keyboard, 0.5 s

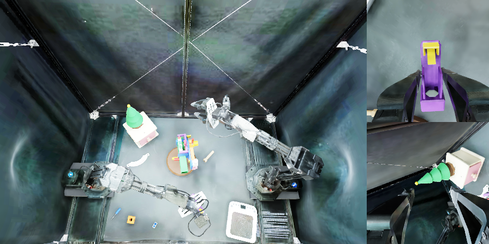R 75 863 489, -69 48 55, 29 87 -39, 50. L 98 1173 84, 36 93 -3, -78 28 -56, 27. Camera 1256, 2 90 44, 100 -2 0

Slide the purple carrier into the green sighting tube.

R> a1 f1 w59 i22 q5 j6 L> d49 r32 w52 k5 q10 l10 x27
